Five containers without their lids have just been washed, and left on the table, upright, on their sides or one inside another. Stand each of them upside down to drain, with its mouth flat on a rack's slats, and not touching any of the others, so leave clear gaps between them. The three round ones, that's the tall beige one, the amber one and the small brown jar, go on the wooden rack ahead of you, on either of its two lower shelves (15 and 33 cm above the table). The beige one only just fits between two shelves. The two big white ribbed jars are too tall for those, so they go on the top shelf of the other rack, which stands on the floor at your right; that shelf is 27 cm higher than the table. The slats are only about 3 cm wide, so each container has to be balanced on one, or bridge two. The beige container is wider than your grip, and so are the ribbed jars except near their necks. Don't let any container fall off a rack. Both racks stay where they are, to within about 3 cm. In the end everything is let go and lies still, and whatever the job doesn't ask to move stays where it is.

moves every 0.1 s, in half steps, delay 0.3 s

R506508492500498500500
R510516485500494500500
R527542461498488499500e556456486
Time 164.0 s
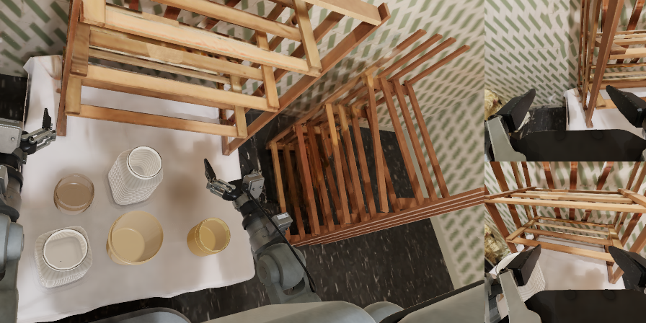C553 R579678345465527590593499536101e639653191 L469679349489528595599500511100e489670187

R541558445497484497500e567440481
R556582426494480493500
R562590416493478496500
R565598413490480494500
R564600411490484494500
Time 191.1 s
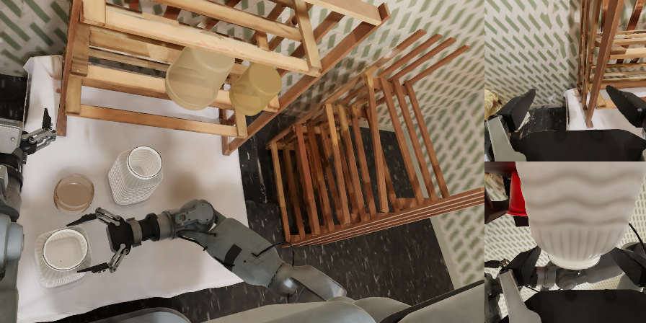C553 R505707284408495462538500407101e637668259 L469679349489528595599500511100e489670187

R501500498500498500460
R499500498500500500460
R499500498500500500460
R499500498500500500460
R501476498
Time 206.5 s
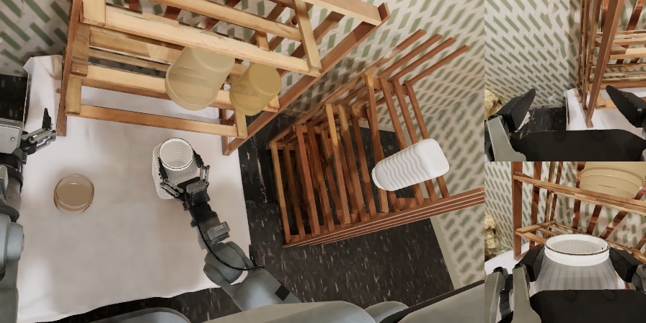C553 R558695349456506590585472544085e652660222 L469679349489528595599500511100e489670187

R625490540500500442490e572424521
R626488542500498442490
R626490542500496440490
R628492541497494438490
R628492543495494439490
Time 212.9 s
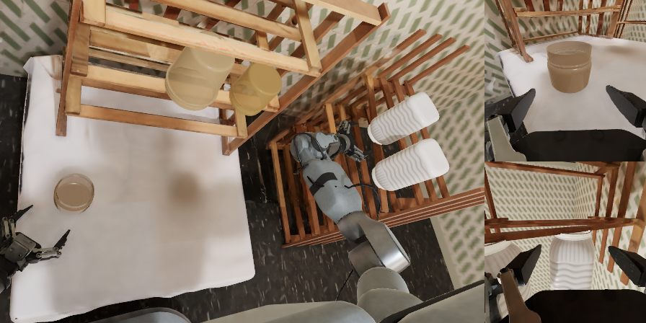C553 R717683393590506542458500591101e660642281 L497744311544531584589499454100e474663180

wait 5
L514508521
L525516543
L529514550
L521512546
L517508537
L515504533
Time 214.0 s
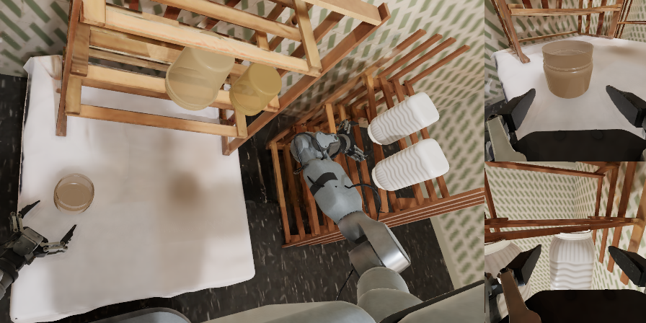C553 R717683393590506542458500591101e660642281 L500746316545530584589499454100e475665184

L513502532
L515502531
L515502531
L515502531
L507502519501500502460
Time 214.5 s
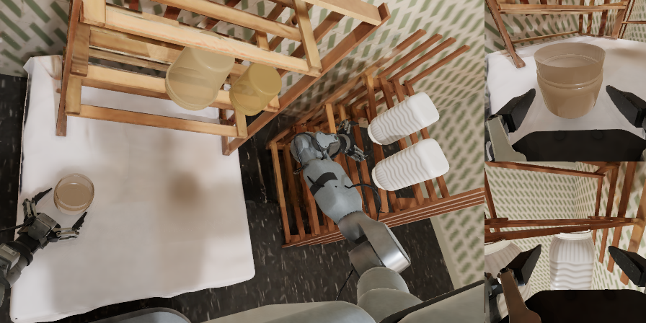C553 R717683393590506542458500591101e660642281 L505747325545530584589499454100e478669191

L500500506501500502460
L498502499498500501460
L498504499498500501460
L498502499500500500460
L498478499
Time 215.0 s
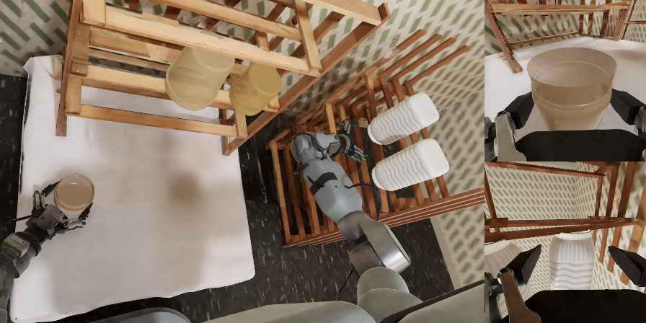C553 R717683393590506542458500591101e660642281 L507747329545530584589499454092e479670194

L498454499
L497432503
L495426505
L497452503e482488480
L497478503e488494493
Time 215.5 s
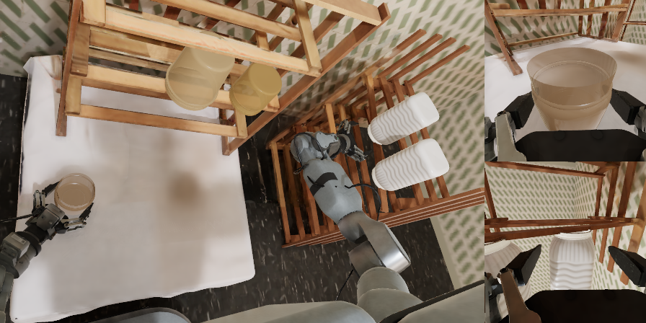C553 R717683393590506542458500591101e660642281 L508741329545531584588498453092e478669191

hold
L501496502
L501496502
L501496502
hold
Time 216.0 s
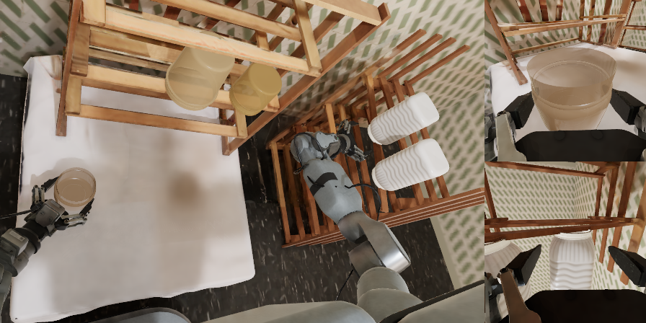C553 R717683393590506542458500591101e660642281 L507735329545530584588499453092e476667188

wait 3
L498492501502500508490
L496484501504498515490
L495462504512496530490
L493444506518496543490
L496424509522496556490
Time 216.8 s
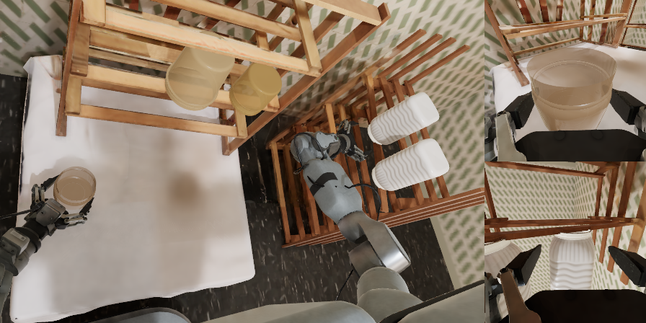C553 R717683393590506542458500591101e660642281 L506733330542531585589505454092e476666186

L495414512526494563490
L502408514526496563490
L502412514525498566490
L503410520527500565490
L506412521525502566490
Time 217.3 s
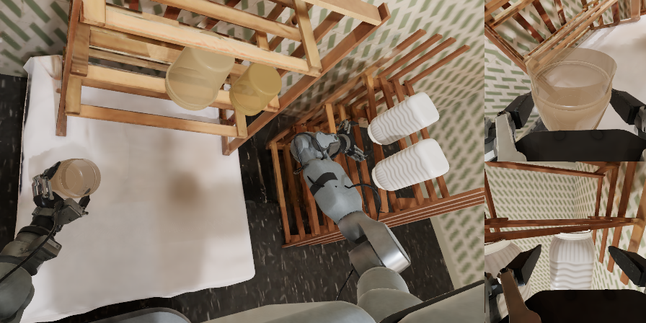C553 R717683393590506542458500591101e660642281 L503719332523531592578551463092e475663179

L508418523525502566490
L508414527525502566490
L510420528525504566490
L511418530525504566490
L511424530525504566490
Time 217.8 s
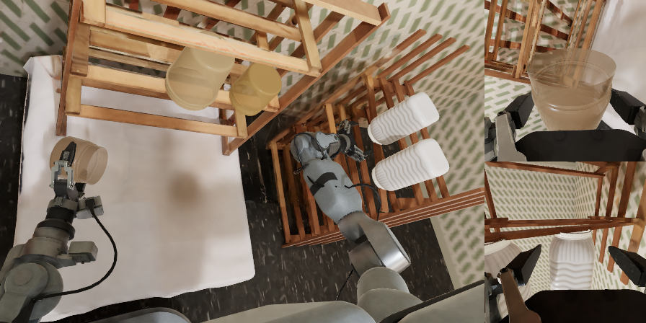C553 R717683393590506542458500591101e660642281 L503697338505518598525595482092e472662180

L513428532523506566490
L510432535523504568490
L510432535525504568490
L510440535525504566490
L506444536523504566490e487506537
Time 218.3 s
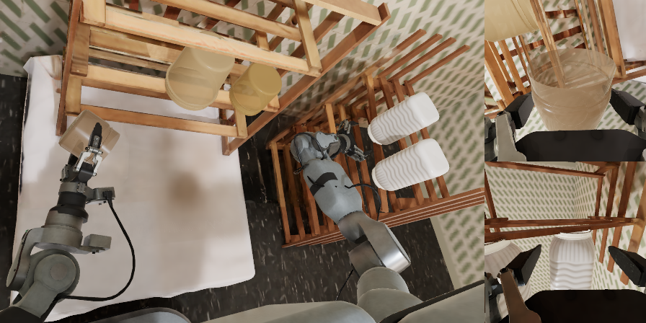C553 R717683393590506542458500591101e660642281 L505677345504497600463593504092e464662188

L506446538525502568490e496508537
L499446540527500565490
L499450542527500565490
L503452541529500567490
L507462546524500558490e491504550
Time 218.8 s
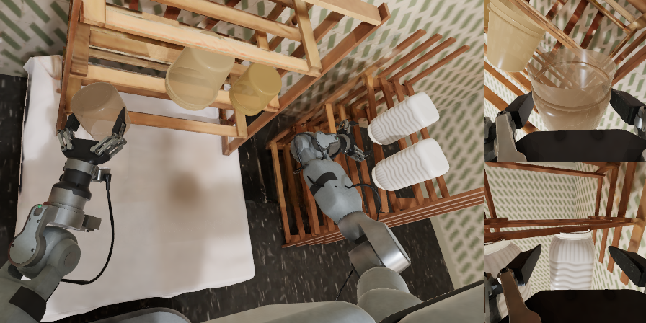C553 R717683393590506542458500591101e660642281 L508663352514481597421557522092e460663197

L506472552520500548490e497504555
L510484564514500529490
L512496573508500514490
L519510569502500506490
L516516566
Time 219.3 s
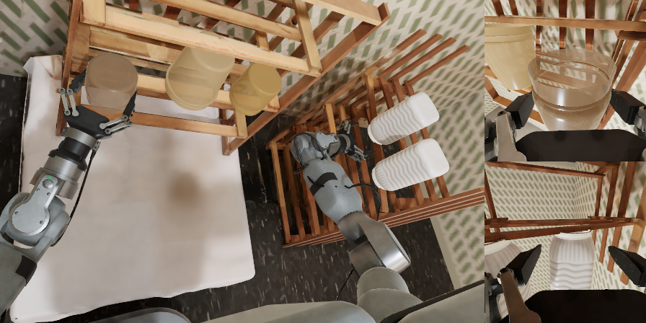C553 R717683393590506542458500591101e660642281 L511652365528470591405504530092e457663212

L512524549e510502551
L508526535e503498541
L503526520
L501522510
L499514504
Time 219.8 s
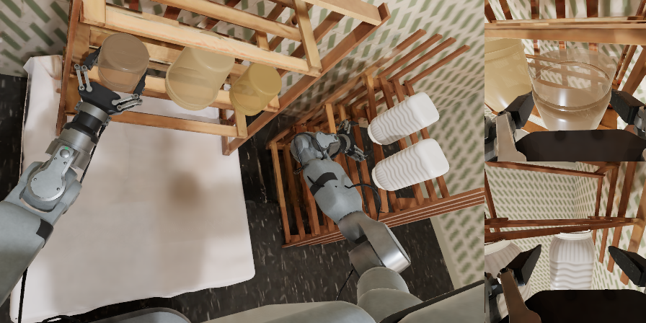C553 R717683393590506542458500591101e660642281 L515656378529470591405501531092e461665224

L499506502
hold
hold
L501500502502500499514
L501500502502500499509
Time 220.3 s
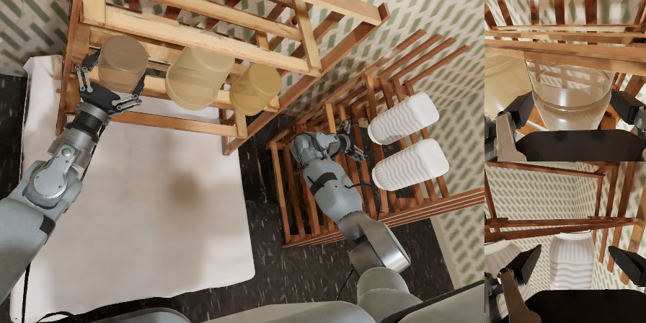C553 R717683393590506542458500591101e660642281 L515659379529470591405501530092e461665226

L499502502500500500508
hold
hold
hold
hold
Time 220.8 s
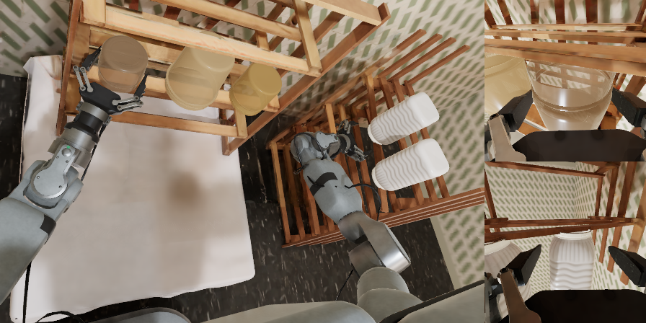C553 R717683393590506542458500591101e660642281 L515659379529469591405501531099e461665226

L493500483
L488500466
L482498443
L478494429
L478492427
L479492431
L486492450
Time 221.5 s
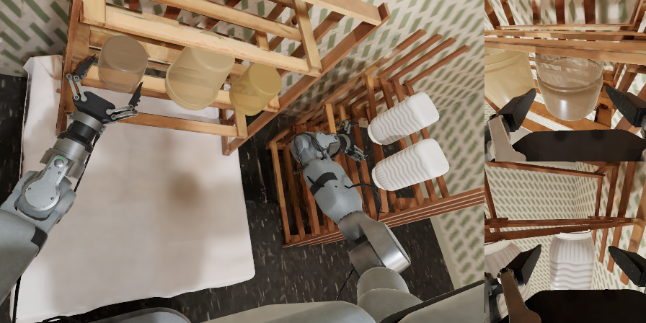C553 R717683393590506542458500591101e660642281 L512659370529470591405501531099e457664219

L491494467
L496494487
L496496495
L498496499
L498496499
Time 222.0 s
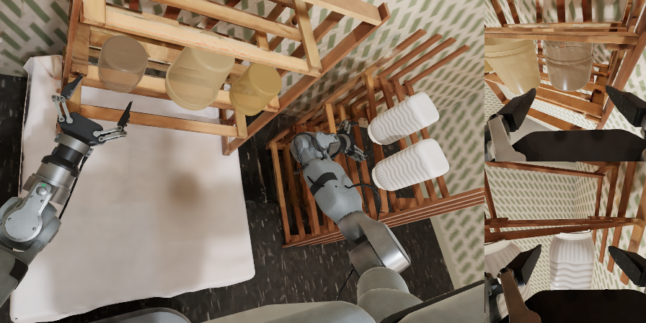C553 R717683393590506542458500591101e660642281 L509658359529470591405501531099e453660209

L498496499
L496496499
L498496499
hold
hold
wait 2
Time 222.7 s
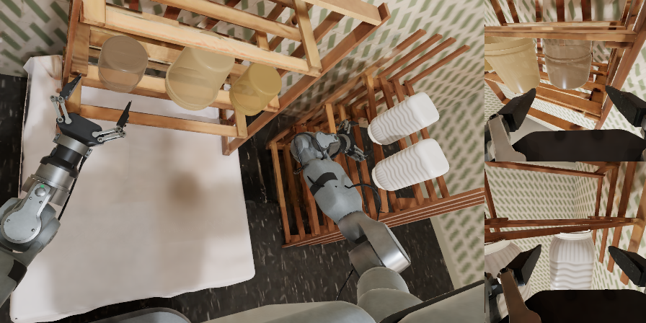C553 R717683393590506542458500591101e660642281 L509658359529469591405501531099e452660208

hold
hold
hold
hold
hold
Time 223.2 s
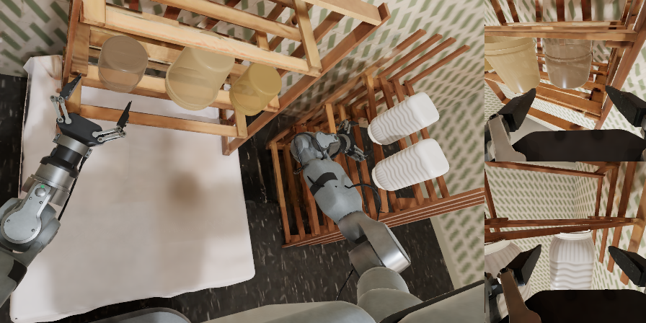C553 R717683393590506542458500591101e660642281 L509658359529469591405501531099e452660208

hold
hold
hold
hold
hold
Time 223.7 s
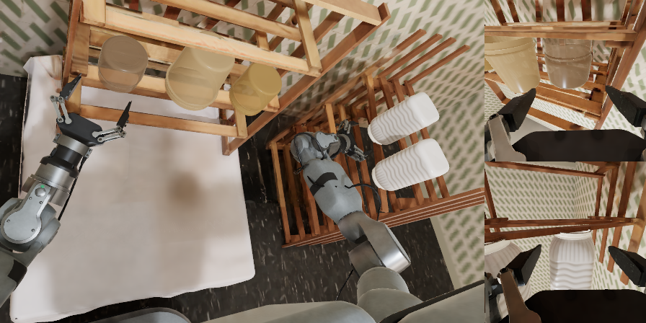C553 R717683393590506542458500591101e660642281 L509658359529470591405501531099e452660208

done
